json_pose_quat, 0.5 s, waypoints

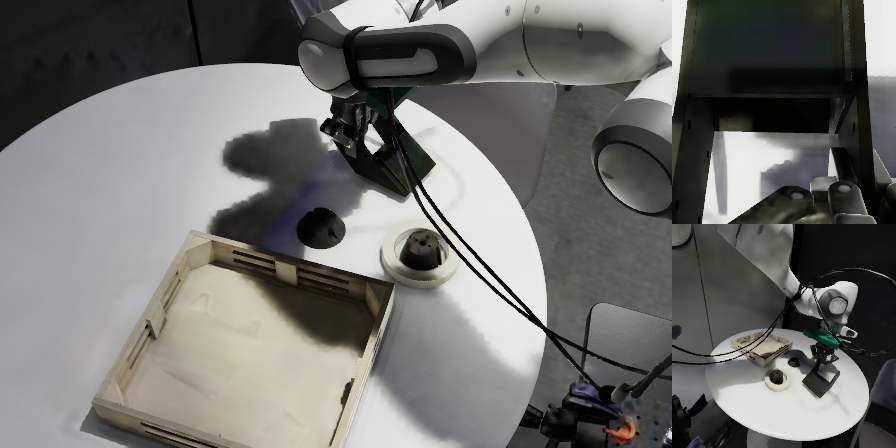R 605 -353 62, -4 1 -100, 36 93 -1, 6. Camera 385 450 884, 19 -61 -77, -95 -30 0
{"arm": {"position": [0.605, -0.353, 0.062], "rotation": [0.021, -0.185, -0.983, 0.000], "gripper": 0.006}}

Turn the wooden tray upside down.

{"arm": {"position": [0.605, -0.352, 0.058], "rotation": [0.006, -0.178, -0.984, 0.001], "gripper": 0.036}}
